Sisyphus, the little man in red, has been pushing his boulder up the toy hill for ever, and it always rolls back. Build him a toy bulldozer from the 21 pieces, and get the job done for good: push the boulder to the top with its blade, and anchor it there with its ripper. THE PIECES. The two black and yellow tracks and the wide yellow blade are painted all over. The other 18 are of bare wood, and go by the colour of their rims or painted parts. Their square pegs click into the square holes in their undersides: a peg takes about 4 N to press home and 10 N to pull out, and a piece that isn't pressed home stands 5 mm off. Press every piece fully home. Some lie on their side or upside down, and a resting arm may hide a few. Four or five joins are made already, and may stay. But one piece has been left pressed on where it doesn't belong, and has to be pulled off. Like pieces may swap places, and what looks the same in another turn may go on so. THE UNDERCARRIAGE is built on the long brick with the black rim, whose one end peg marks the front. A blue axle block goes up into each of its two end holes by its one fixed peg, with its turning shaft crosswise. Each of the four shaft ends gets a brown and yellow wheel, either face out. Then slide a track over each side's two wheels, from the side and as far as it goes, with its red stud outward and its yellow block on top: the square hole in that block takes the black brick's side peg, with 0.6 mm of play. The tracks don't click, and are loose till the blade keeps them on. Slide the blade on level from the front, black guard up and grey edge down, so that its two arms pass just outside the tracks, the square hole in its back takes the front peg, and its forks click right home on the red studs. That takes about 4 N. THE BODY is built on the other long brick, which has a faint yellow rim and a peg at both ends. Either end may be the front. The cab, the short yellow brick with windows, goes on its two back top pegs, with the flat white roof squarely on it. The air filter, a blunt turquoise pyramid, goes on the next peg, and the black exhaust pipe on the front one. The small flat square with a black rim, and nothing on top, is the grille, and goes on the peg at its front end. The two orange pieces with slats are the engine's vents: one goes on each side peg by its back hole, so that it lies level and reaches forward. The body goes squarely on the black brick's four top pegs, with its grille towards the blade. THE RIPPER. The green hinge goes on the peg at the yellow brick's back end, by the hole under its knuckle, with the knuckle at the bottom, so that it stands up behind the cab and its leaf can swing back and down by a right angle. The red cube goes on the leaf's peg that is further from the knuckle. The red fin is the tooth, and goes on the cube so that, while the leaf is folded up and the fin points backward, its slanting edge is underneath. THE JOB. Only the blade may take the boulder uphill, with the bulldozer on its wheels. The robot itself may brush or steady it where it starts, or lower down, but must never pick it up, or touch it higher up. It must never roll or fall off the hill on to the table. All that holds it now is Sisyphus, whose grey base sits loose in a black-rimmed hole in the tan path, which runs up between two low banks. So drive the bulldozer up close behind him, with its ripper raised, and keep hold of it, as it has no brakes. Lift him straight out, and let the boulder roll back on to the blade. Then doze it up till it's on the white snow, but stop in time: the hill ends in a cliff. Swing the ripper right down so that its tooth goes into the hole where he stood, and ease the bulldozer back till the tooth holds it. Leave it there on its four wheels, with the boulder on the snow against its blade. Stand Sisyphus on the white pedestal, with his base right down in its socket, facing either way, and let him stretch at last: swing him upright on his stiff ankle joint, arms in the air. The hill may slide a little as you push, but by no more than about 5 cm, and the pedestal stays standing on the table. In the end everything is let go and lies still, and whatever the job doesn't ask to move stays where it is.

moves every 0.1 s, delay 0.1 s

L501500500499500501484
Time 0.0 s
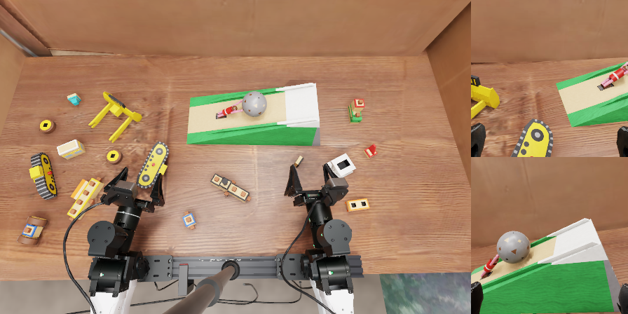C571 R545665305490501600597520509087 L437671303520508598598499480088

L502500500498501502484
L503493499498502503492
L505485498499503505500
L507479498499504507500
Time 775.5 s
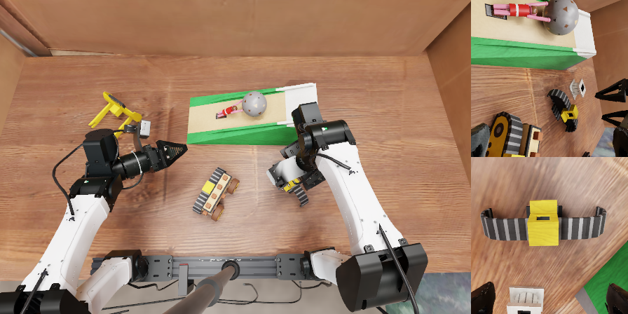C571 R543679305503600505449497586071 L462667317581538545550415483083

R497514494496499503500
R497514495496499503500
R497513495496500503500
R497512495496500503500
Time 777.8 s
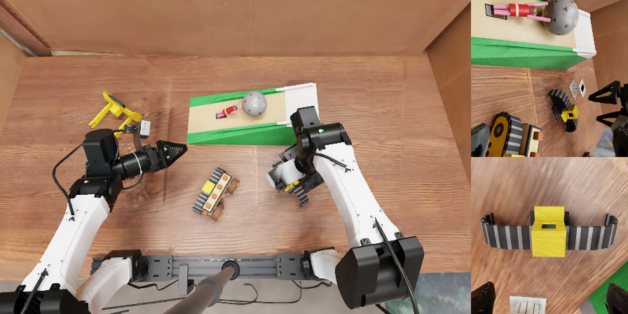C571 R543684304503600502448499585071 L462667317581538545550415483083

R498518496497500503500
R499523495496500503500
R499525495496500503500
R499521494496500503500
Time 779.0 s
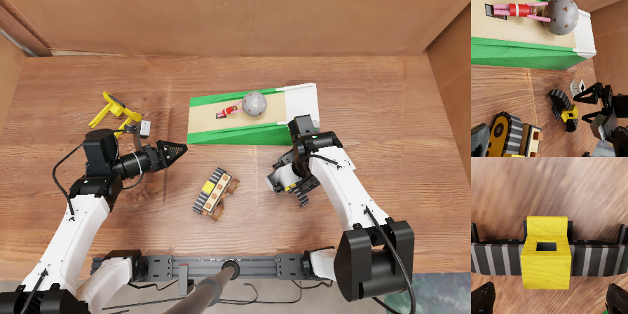C571 R543695304502600502448499585071 L462667317581538545550415483083

R497513494497500503500
R497509494496500503500
R497507494497500503500
R497506495497500503500
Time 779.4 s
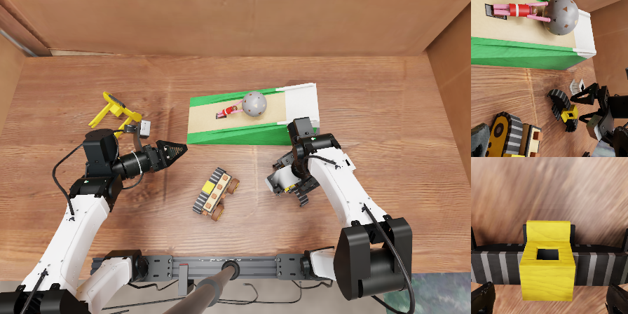C571 R543697304502600502448499585071 L462667317581538545550415483083

R497506495497500503500
R497506495497500503500
R497506495497500503500
R497506495497500503500
R497506495497500503500
R498505496498500503500
R498503497
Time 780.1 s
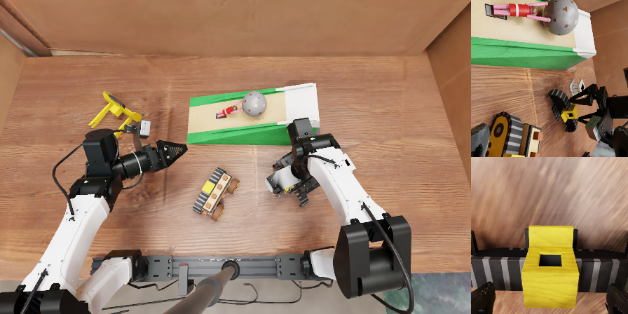C571 R543698303501600500448500585071 L462667317581538545550415483083

hold
hold
hold
hold
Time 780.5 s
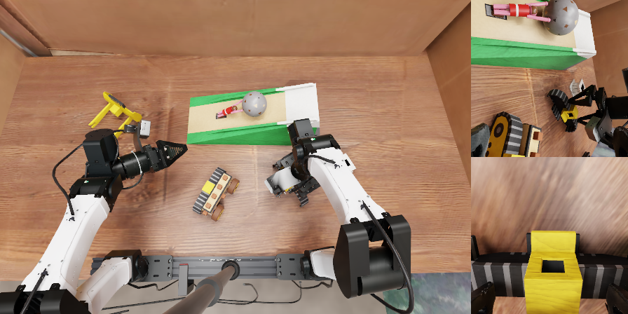C571 R543699302500600500448500585071 L462667317581538545550415483083

R500500500500500500460
R500500500500500500460
R501500500500501500460
R501500500500500500467
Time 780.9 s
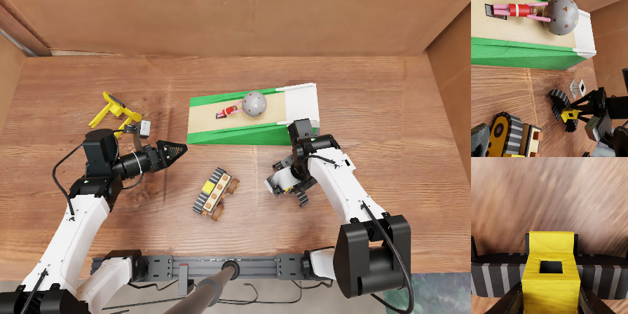C571 R542699303500600500448500585032 L462667317581538545550415483083

R501500500500500500468
R501500500500500500468
R500500499500500500468
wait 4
R500493504502500500490
R499485508504500501490
R499479509505501501490
R498473512506501501490
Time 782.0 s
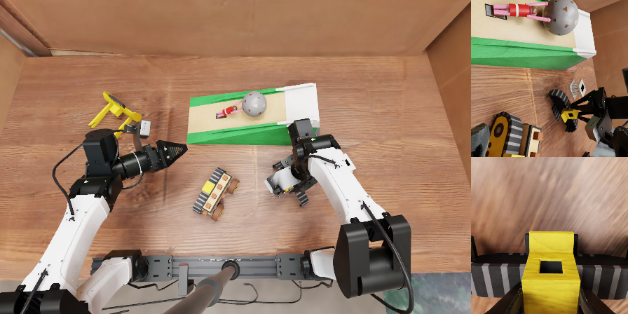C571 R542699302499600500448500585032 L462667317581538545550415483083

R494468512507503501490
R491466511507505501490
R483475505505511501490
R476483502504516502490
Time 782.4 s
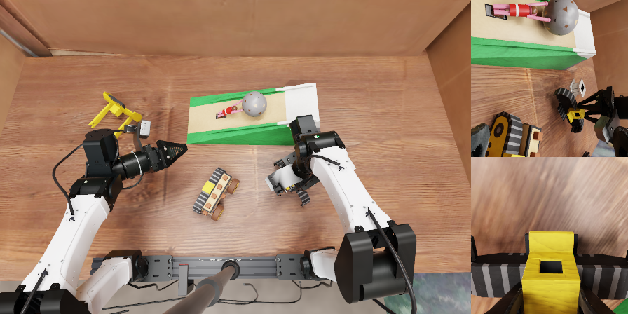C571 R542693303499600501450499587032 L462667317581538545550415483083

R470490496503521501490
R469493493502525501490
R469495490502527501490
R471497488501529501490
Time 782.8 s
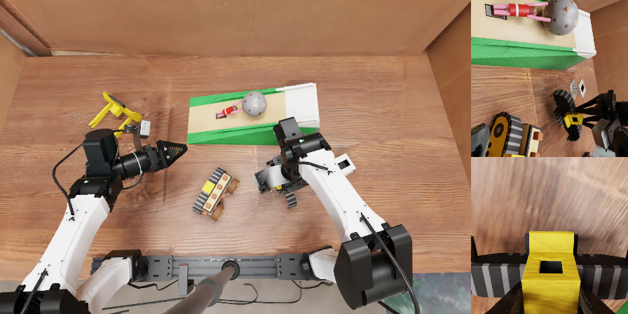C571 R533692301499600501464499593032 L462667317581538545550415483083

R472498486501529501490
R473497486501529501490
R473497485501529501490
R473497485502529502490
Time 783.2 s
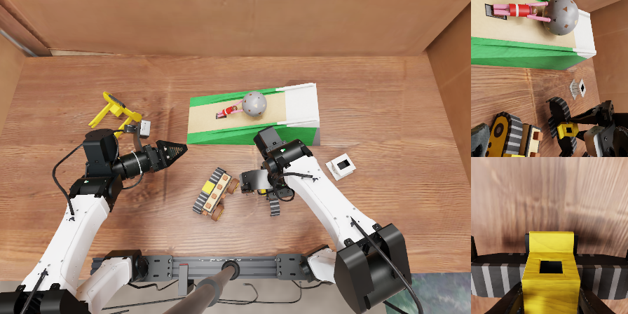C571 R525693295499600500487500599032 L462667317581538545550415483083

R473497484502530502490
R473497484502530502490
R474497483502530502490
R475497482502529502490
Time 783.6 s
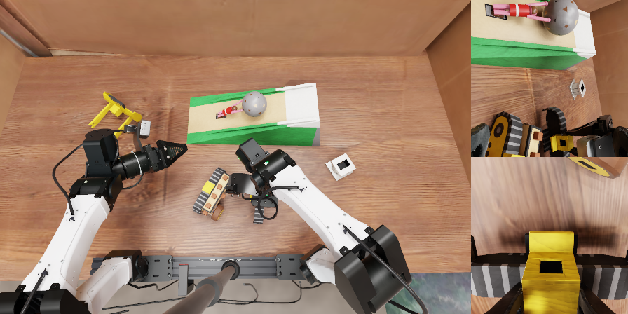C571 R516694290499600500512500599032 L462667317581538545550415483083

R476496481502529502490
R477496482502529502490
R475498489502525502490
R475500496502521502490
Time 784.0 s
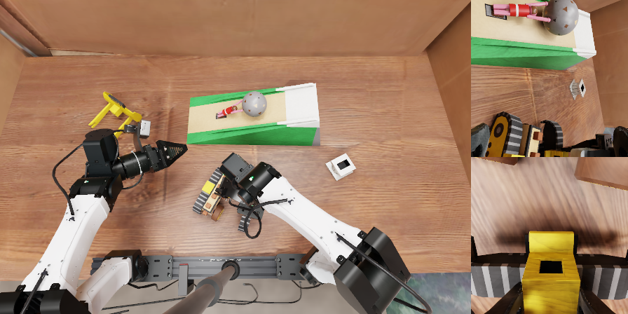C571 R509695283499600500535500594032 L462667317581538545550415483083

R480500500502515502490
R482500504502510501490
R481498508502507502490
R483496509502504502490
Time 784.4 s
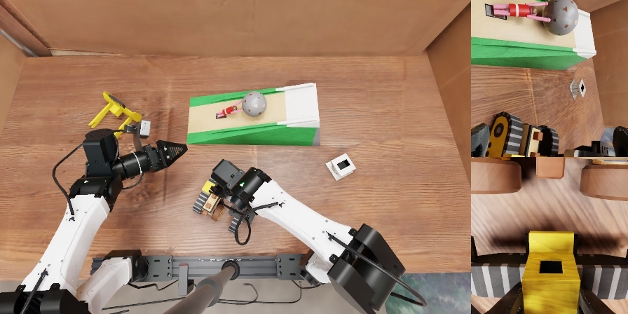C571 R505697281499600500547500588032 L462667317581538545550415483083

R483493510503503503490
R482492510504502503490
R485494507503501502490
R489496504
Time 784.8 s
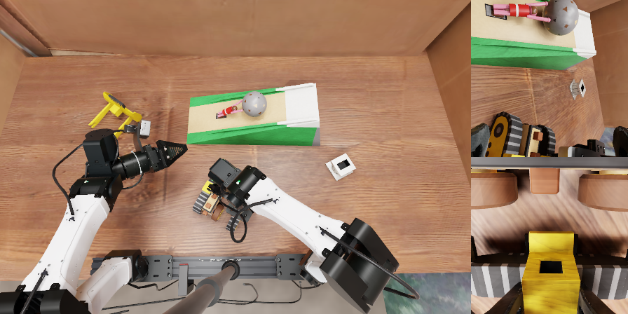C571 R504698282500600499549501587032 L462667317581538545550415483083

R492496503502501501490
R494498501
R495498501
R495498501
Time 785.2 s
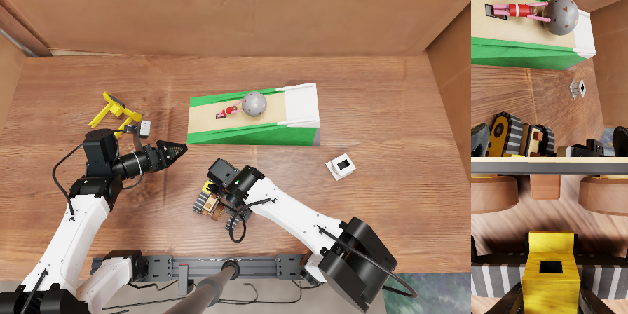C571 R503698283500600500550501587032 L462667317581538545550415483083

R496498500
R496498500
R496498500
R496498500
R496498500
R496498501
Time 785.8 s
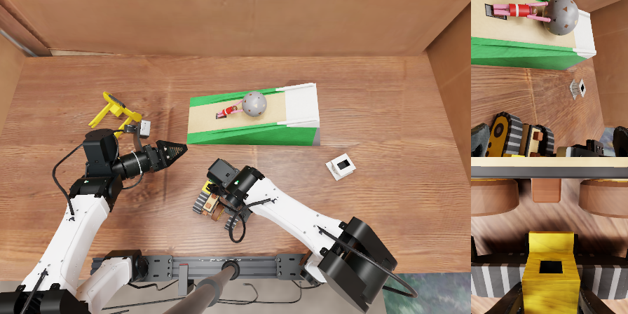C571 R503698283499600500550500587032 L462667317581538545550415483083

R497498501
R498498502
R498498502
R498498502
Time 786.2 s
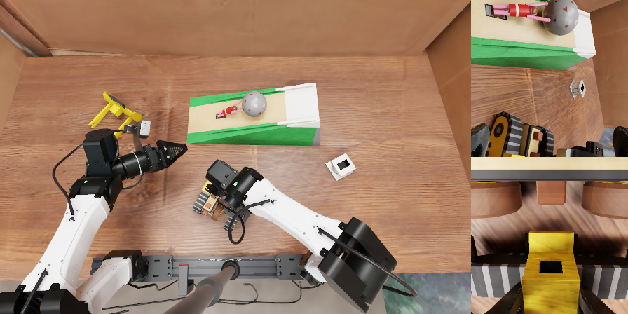C571 R502698282499600500550500586032 L462667317581538545550415483083

R498498502
R498498502
R498498502
R498498502
R498498502
R496498503500499499490
R494498504
R490497507
R489497507
R489498508
R490498507
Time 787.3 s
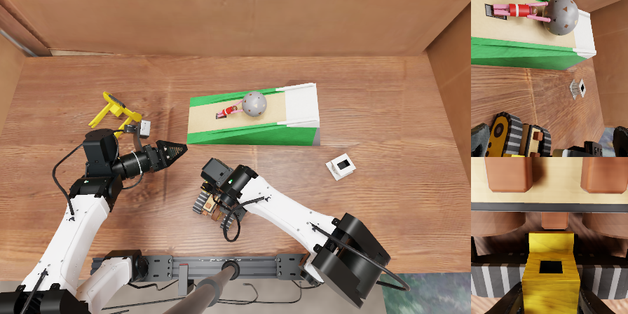C571 R499698284499600500549500587032 L462667317581538545550415483083

R493498506
R493498506
R492498506
R493498505
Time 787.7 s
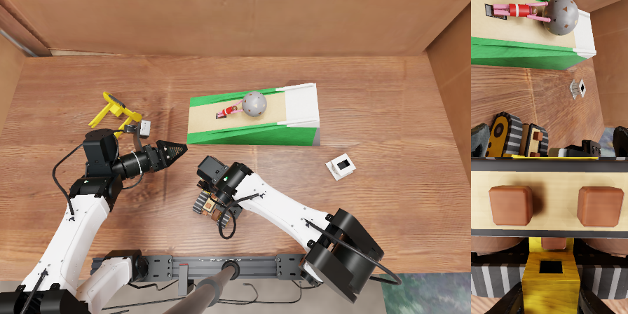C571 R497698285499600500549500587032 L462667317581538545550415483083

R495498504
R497498503
R498499503
R498499502
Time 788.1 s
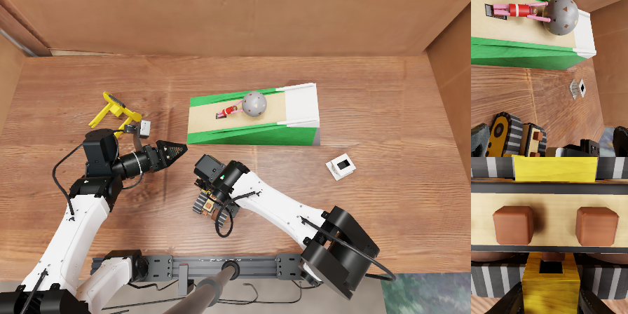C571 R495698286498600501550500587032 L462667317581538545550415483083

R498499502
R498498502
R499498502
R499498502
R499498502
R499498502
R499498502
R499499502
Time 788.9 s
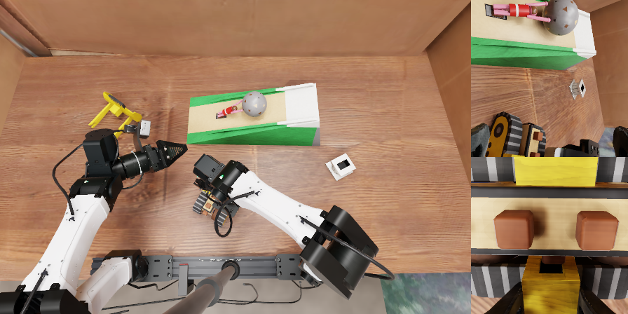C571 R495698286499600501550500587032 L462667317581538545550415483083

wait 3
R500500501501500501490
R500501501502500502490
hold
R501501500
R502501499
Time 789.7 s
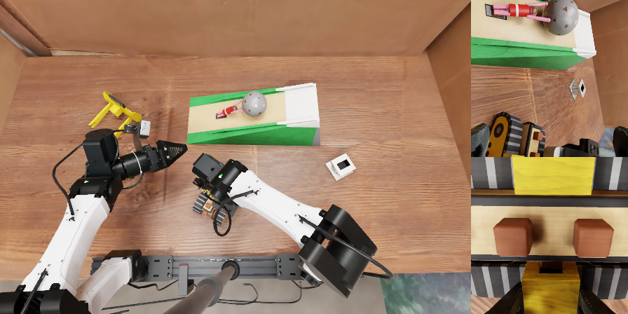C571 R494698287498600501550500587032 L462667317581538545550415483083

R501501500
R500501500
R499501501
R498501501
R496501502
R495501503
R494500504
R494499504
R493499504
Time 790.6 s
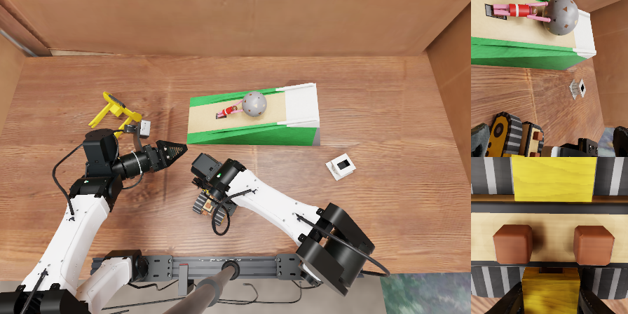C571 R494698287499600501550500587032 L462667317581538545550415483083

R493499504
R493499504
R494500503
R495500502
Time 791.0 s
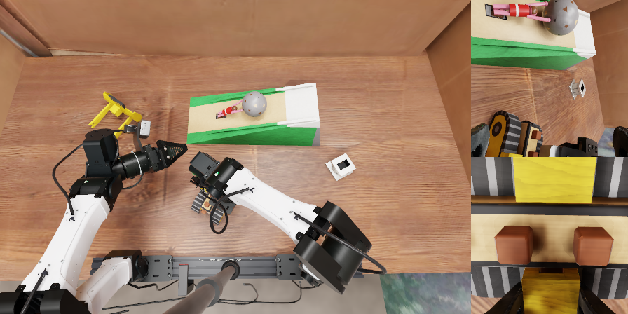C571 R493698288499600501550499587032 L462667317581538545550415483083

R497500501
R498500500
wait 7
R500500499499501503490
R502501499499503504490
R504501497499502503490
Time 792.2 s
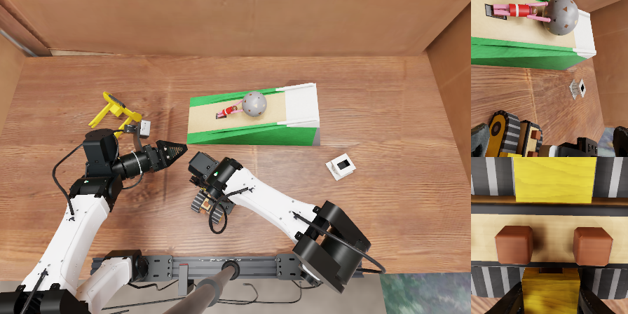C571 R492698289498600502550499587032 L462667317581538545550415483083

R510501493498502501490
R512501492498502500490
R512501493498502500490
R512501494497502500490
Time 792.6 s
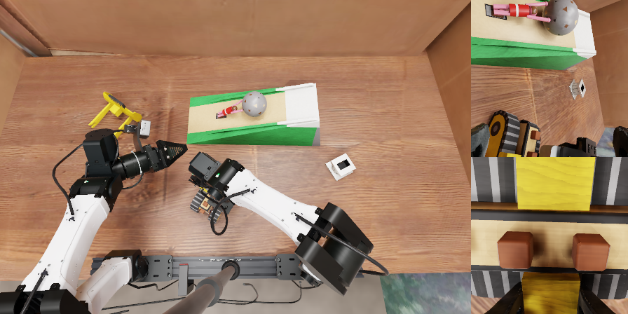C571 R491698289495600503550499587032 L462667317581538545550415483083

R511501494497501499490
R510501494
R511501494
R510501494
R510501494
R510501494
R510501494
R511501494
R510501495
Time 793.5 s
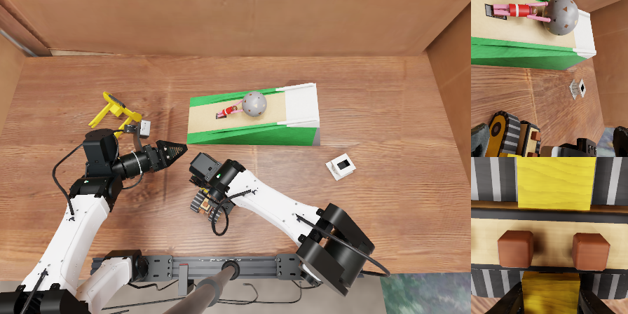C571 R491698288495600503550500586032 L462667317581538545550415483083

R507501497
R506501498
R506501498
R506501498
R506501498
R505501499
